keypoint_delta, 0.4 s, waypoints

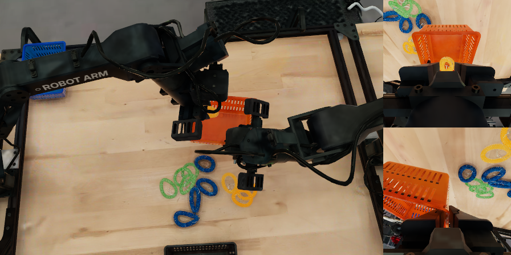R 72 708 223, -60 75 26, -10 25 -96, 3. L 20 654 280, 42 91 -5, 10 1 99, 23. Camera 834, -1 94 35, 100 1 0

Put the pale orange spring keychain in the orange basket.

R500500500499500496500498504 L505525499499500494501500507
